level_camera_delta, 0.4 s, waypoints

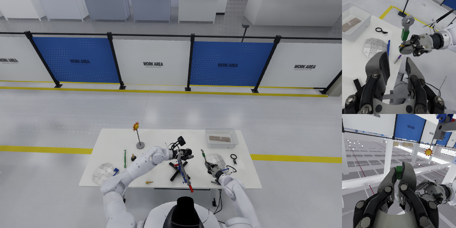R 262 1065 547, -48 32 82, -82 18 -55, 12. L 146 969 564, 96 25 15, 24 -35 -91, 30. Camera 1323, 0 71 70, 100 0 0

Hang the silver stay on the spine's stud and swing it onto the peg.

R465507491490537516488 L500500500499500501501
